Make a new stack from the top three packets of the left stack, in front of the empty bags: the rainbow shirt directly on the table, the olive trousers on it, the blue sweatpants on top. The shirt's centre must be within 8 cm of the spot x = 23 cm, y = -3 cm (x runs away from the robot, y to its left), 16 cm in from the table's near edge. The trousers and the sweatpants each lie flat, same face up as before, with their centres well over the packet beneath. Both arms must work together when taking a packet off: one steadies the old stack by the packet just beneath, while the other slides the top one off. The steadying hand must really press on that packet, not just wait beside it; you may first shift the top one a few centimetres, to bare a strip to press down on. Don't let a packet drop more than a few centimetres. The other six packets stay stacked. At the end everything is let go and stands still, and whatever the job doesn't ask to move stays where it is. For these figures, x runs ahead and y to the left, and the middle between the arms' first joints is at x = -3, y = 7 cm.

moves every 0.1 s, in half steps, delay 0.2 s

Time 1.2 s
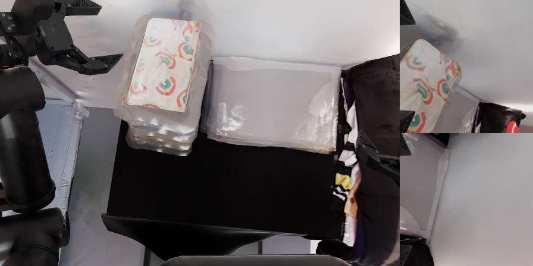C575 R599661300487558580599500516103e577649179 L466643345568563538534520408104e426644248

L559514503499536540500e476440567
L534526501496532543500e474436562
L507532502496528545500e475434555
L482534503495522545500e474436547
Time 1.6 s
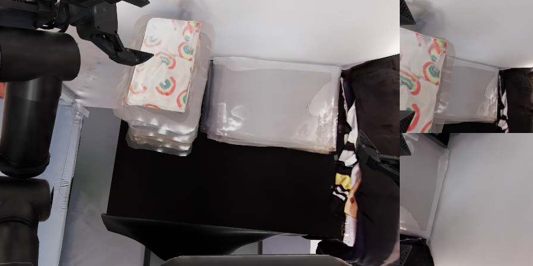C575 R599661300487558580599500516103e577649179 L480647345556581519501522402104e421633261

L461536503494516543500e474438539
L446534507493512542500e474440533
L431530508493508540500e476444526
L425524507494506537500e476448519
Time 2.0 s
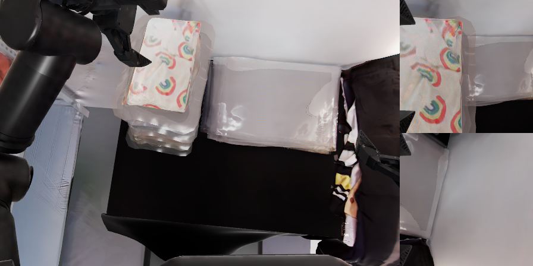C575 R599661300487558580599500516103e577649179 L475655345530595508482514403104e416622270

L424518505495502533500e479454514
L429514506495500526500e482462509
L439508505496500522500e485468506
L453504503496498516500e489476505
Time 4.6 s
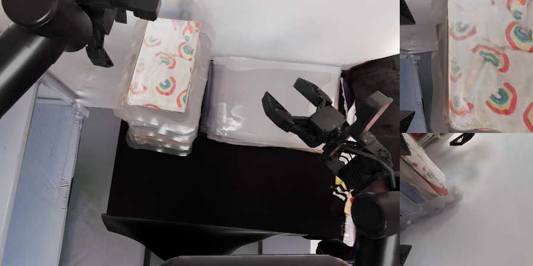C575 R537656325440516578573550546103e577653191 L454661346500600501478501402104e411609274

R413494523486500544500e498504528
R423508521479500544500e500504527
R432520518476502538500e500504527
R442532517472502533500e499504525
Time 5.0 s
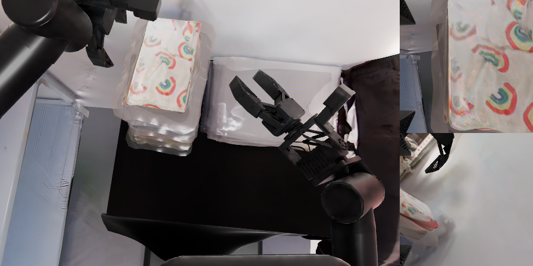C575 R519654330437503578552576539103e576654197 L454661346500600501478501402104e411609274

R448542513470502532500e498502523
R455550511468504526500e498502521
R457558504469504522500e499502519
R463556502472502517500e499502517
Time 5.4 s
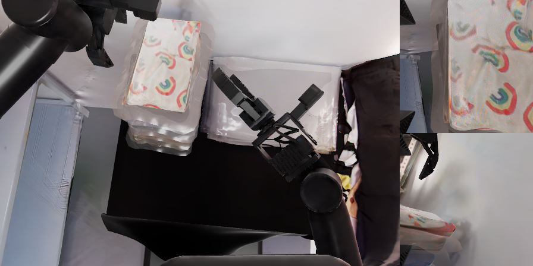C575 R509662333439506579532593518103e576655201 L454661346500600501478501402104e411609274

R468556499472500512500e498500515
R477544498478502511500e500500513
R482532497485502506500e500500508
R489522497490500503500e501500504
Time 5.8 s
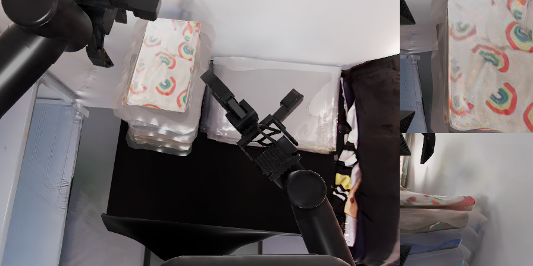C575 R503673333439514578521598499103e575655204 L454661346500600501478501402104e411609274

R496508499e501500502
hold
hold
hold
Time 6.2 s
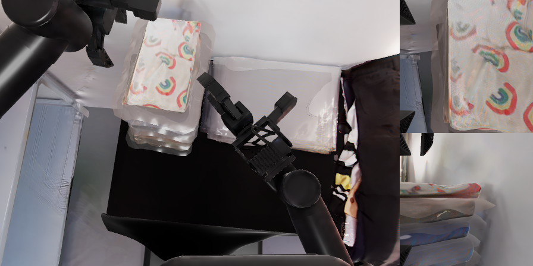C575 R502676333439517578520598495103e575655205 L454661346500600501478501402104e411610273

hold
L506526500500498500460
L510554499500496500460
L513572494498496501460
L512574492498496501468e506504500
L535546490498496501484e512494511
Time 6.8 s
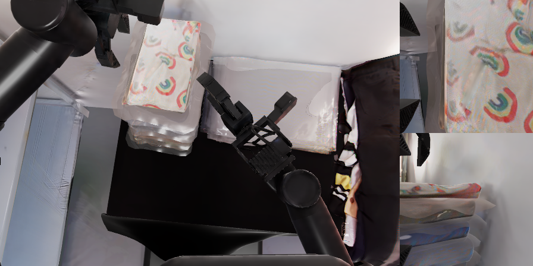C575 R502676333439517578520598495103e575655205 L456669346500600502480502402066e412611274

L543514490499498502492
L539496499
L536500496
L538504493e513486515
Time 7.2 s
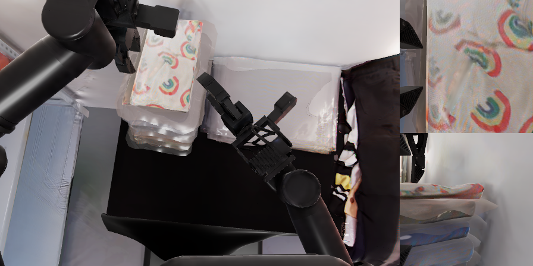C575 R502676333439517578520598495103e575655205 L462675345500600501481501402051e415611275

L541506492e513482515
L529500494
L518498499
L508506500
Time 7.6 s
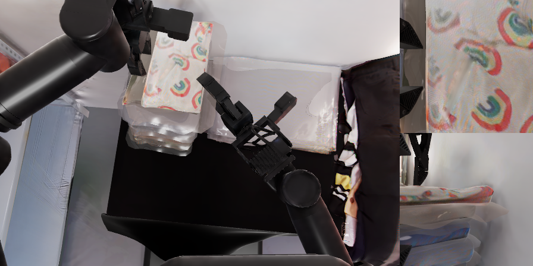C575 R502676333439517578520598495103e575655205 L468675343500600501482501402051e417610277

L502512501
L500516500e497488503
L501516498e495484506
L496506501
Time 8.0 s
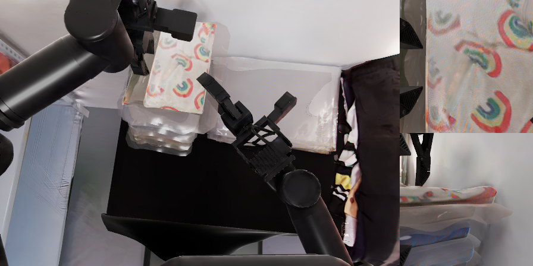C575 R502676333439517578520598495103e575655205 L470677343501600501481501402051e418609278

L497506503
L496510501
L498512501
L499510498
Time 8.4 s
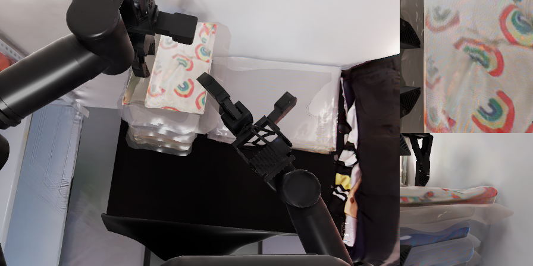C575 R502676333439517578520598495103e575655205 L469678344500600502481502402051e417608278

L499508498
L501508498
L501508498
L501508496
L501508496
L501508496
L499508496
L499508496e498494501
L501508496e499494502
L499504498
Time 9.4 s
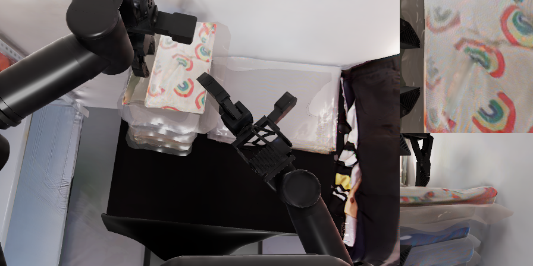C575 R502676333439517578520598495103e575655205 L469679344501600502481502402051e417608278

L499504498
L499504498
L499504498
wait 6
R494490502500500500460
R488480503500500500460
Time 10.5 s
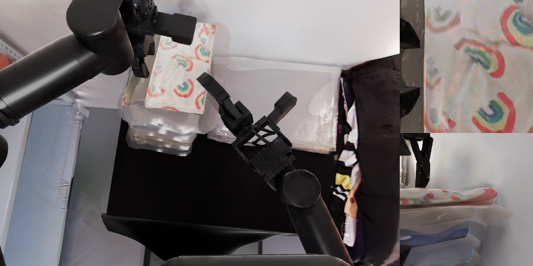C575 R502676333439517578520598495103e575655205 L469679344500600502481502402051e417607278

R488470501502500501460
R492466500502500501460e529496514
R496480501500500500460e531494514
R494492500502498499460
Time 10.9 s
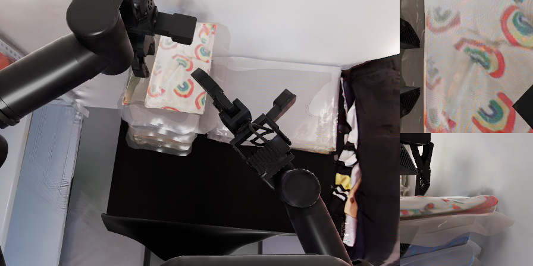C575 R501671333440517578520598494055e576655205 L469679344500600502482502402051e417607278

R511494480501498502460
R531496464500500500473
R543500456500500500478
R545498455501500502478e551482460
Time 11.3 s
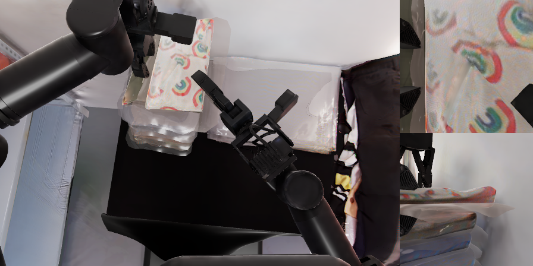C575 R503670330439517577521598495023e582653204 L469679344500600502482502402051e417607278

R545500455500500500478e551480460
R541500455
R541500455
R545500455
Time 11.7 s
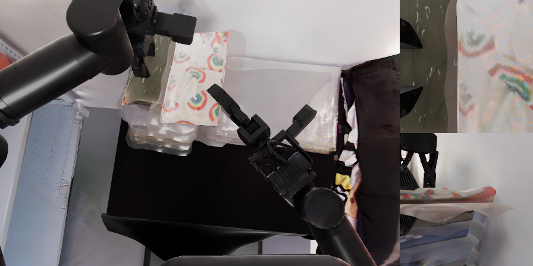C575 R512670321439517577520598495023e591650195 L469679344500600502482502402051e417607278

R545500455
R543500454
R543502456
R543504456
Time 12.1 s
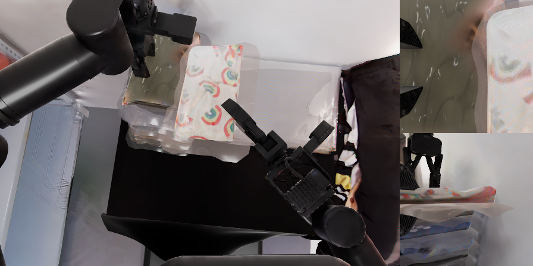C575 R520671312439517577520598495023e598644187 L469679344500600502482502402051e417607278

R541512457
R537520456
R529534458499500496490
R522542462500500494490
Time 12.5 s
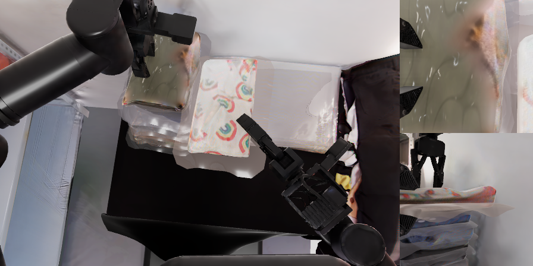C575 R528673303439517577520598495023e604638180 L469679344500600502482502402051e417607278

R518548468500500494490
R514552471498500494490
R512554471
R510554470499500496490
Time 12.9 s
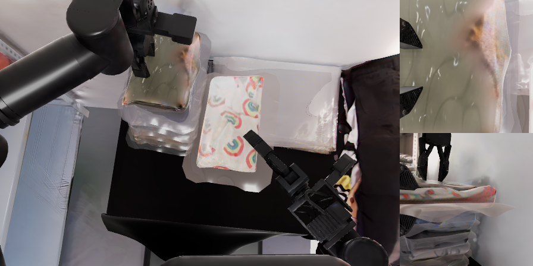C575 R533682296440520577525597495023e605635175 L469679344500600502482502402051e417607278

R511554472498500494490
R509552472499500496490
R509552472499500496490
R508552471499500496490
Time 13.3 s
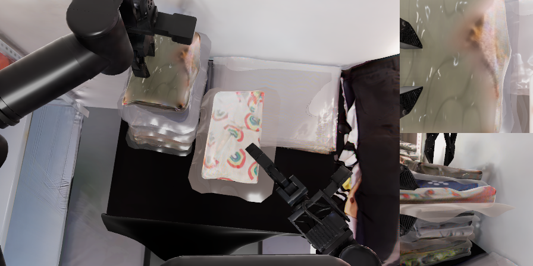C575 R535694291440522577528596494023e604635174 L469679344500600502482502402051e417607278

R511552472499498496490
R509552472498498494490
R509550474
R507548475499500496490
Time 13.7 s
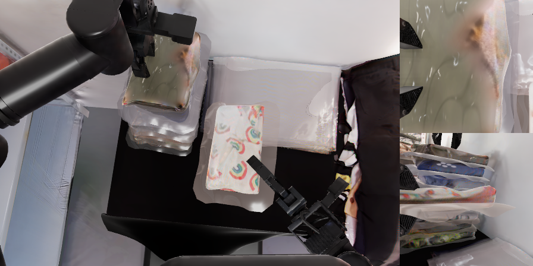C575 R537705284440526576533594493023e603636173 L469679344500600502482502402051e417607278

R509552474
R509550474501500496490
R509550474500500494490
R507548475
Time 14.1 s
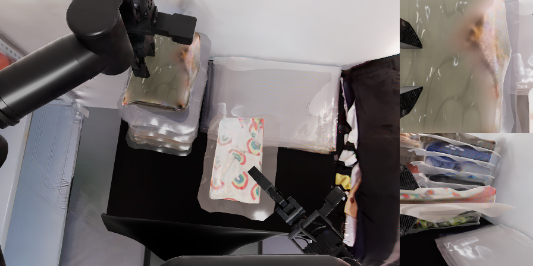C575 R540716279441529576536593493023e600637173 L469679344500600502482502402051e417607278

R507550475499500496490
R510552476498498494490
R508550477
R508546479501500496490
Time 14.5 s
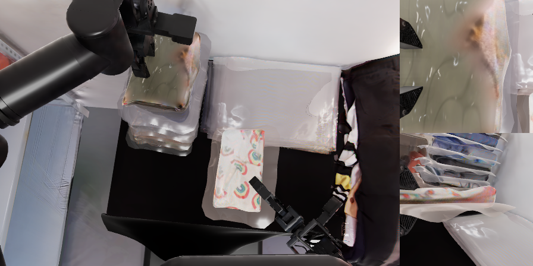C575 R542727273442532575539592492023e597640174 L469679344500600502482502402051e417607278

R502528487
R500524492
R501526496
R500526494
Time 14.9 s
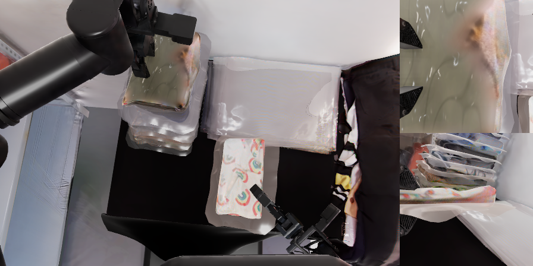C575 R543735269442533575541591492023e594642176 L469679344500600502482502402051e417607278

R499512498
R498510501
R498512501
R498512499
